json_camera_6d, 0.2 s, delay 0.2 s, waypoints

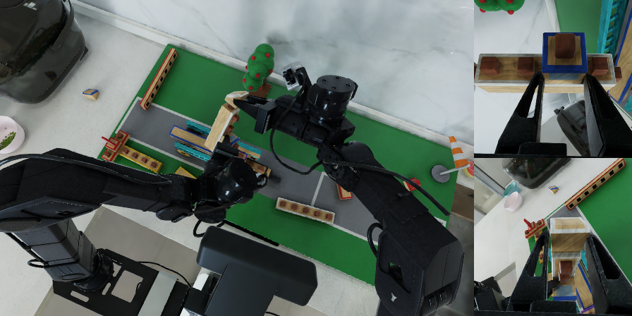R 17 -118 523, -80 -43 41, 58 -40 71, 31. L -33 -33 583, 7 -68 73, -40 65 65, 31. Camera 740, 0 -29 -96
{"right": {"position": [0.017, -0.118, 0.523], "rotation": [0.140, -0.810, -0.570, 0.578, -0.401, 0.711], "gripper": 0.031}, "left": {"position": [-0.033, -0.033, 0.583], "rotation": [0.913, 0.337, 0.230, -0.402, 0.647, 0.648], "gripper": 0.031}}

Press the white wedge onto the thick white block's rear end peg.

{"right": {"position": [0.015, -0.115, 0.526], "rotation": [0.143, -0.807, -0.573, 0.572, -0.405, 0.714], "gripper": 0.000}, "left": {"position": [-0.034, -0.034, 0.581], "rotation": [0.918, 0.322, 0.230, -0.391, 0.647, 0.654], "gripper": 0.000}}
